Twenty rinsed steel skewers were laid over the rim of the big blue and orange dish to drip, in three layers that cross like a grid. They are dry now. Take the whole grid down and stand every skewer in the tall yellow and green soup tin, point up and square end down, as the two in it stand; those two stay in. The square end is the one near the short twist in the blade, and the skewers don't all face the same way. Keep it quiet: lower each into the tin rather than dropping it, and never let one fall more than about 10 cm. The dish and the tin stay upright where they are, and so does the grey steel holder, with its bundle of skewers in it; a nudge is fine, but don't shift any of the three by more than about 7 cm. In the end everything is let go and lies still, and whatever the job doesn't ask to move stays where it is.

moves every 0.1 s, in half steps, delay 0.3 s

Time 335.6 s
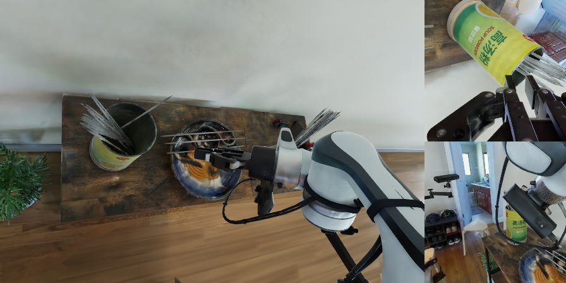C557 R566628282423562518437432462019e577525176

R592566531435566472500
R589572536437568471500
R587576541441570472500
R586578546443572471500
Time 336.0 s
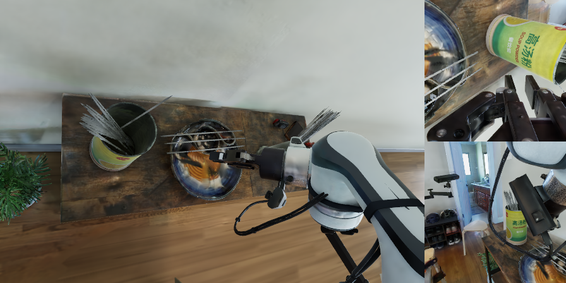C557 R579634283436575517424435506019e577526177

R585580548447576470500
R584580551451578469500
R580582552455580469500
R576584554459580468500
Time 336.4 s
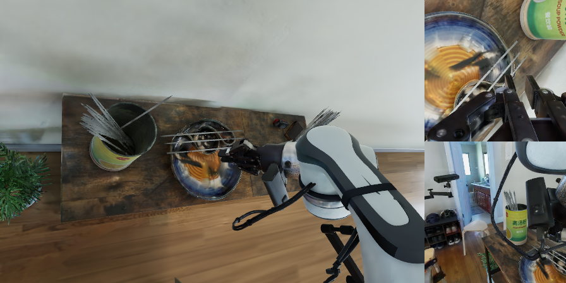C557 R591644287452586515428451549019e578528183

R573590557463580468500
R573596561467578467500
R564600562475560473500
R557602560482542479500
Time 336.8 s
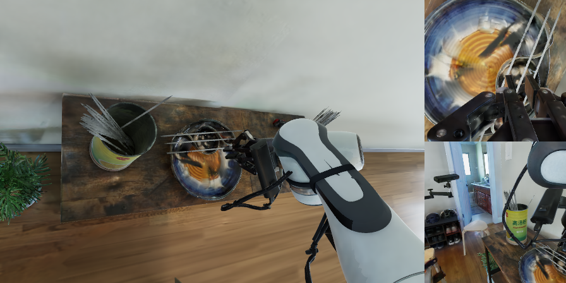C557 R602654293469594512450473583019e576533192

R543586550488524485500
R533570539490514489500
R521548529493508492500
R512532523496504495500
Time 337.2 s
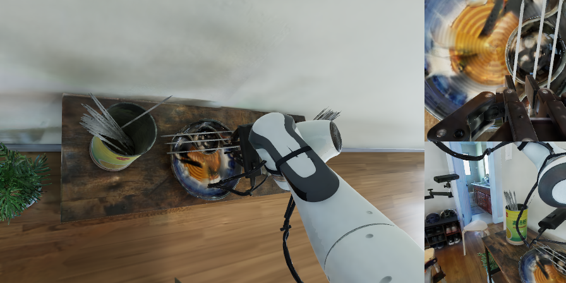C557 R609667299481598510475486596019e575541202

R509520518497504497500
R507516514
R505512513
R504512511
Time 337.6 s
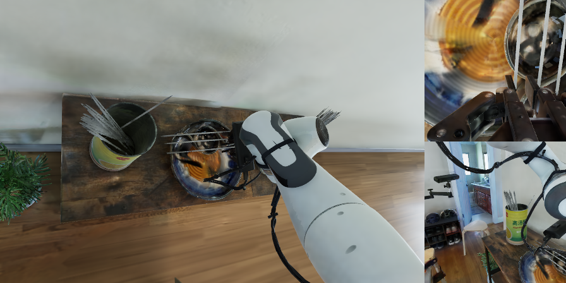C557 R612674302484598508477489597019e575547207

R504512511
R504512511
R504510511
R503510509
R502508506
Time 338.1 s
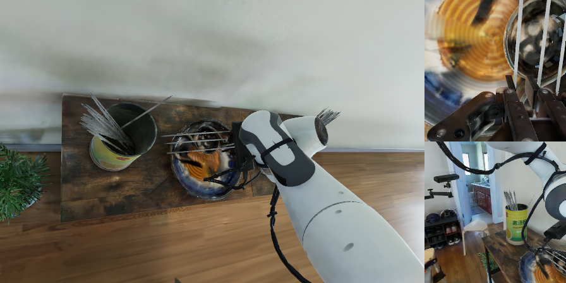C557 R612674302485598508478489597019e575547207

R501504502
hold
hold
R499496496
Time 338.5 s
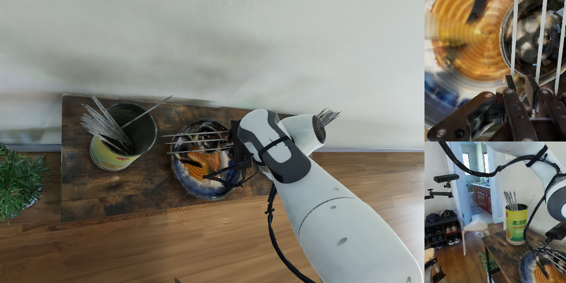C557 R612676304485599508479489597019e575549209

R500496494
R500496494
R500498494
R499496496
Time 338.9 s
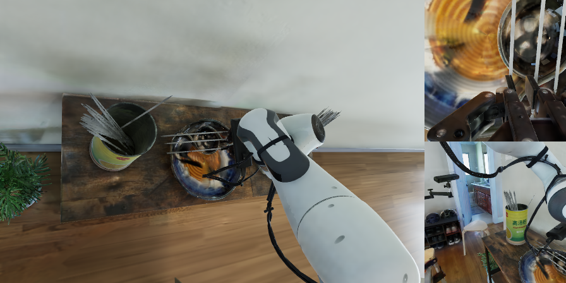C557 R612676304485599508479489597019e575549209

R499496498
R499496498
R499496498
R499496498
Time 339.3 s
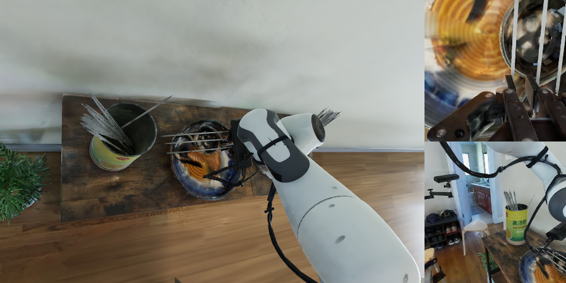C557 R613676304485599507479490597019e575549209

R497496499
R497496499
hold
hold
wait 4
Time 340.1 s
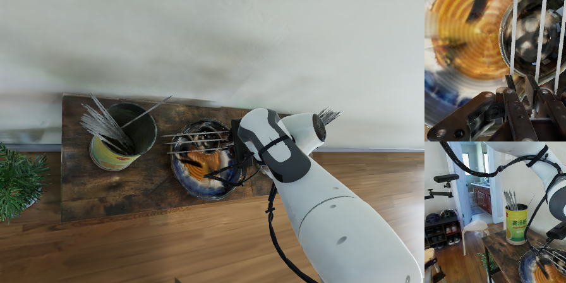C557 R612676304485599507479490597019e575549209

R497508497
R495514498
R497520497
R497524497
R501524497
R503524501
R506520504
R506518506
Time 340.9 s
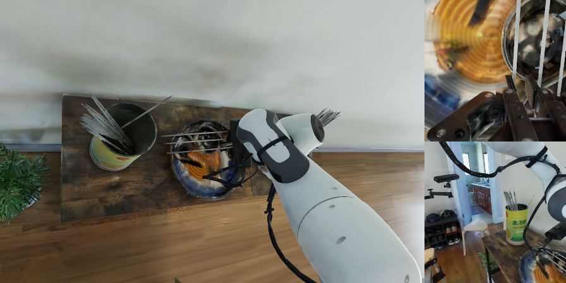C557 R612676303485599506479491597019e575549209

R507516508
R505516509
R505516509
R503512508
R502506506
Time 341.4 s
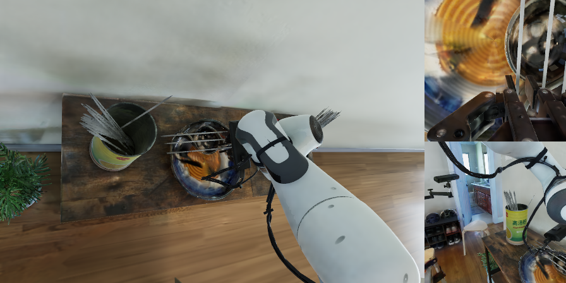C557 R611678302485599506479491597019e575549209

R500500506
R499500504
R499500504
hold
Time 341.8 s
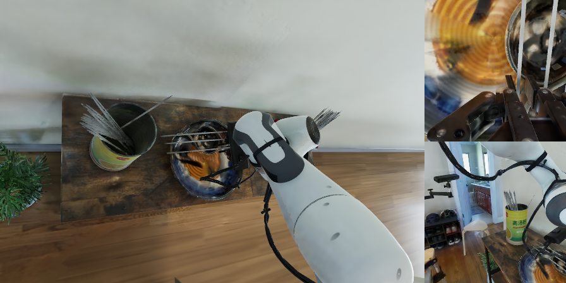C557 R612679303486599506479491597019e575550210

hold
R501500502500498500481
R501500502500498500481
R501500502500498500483
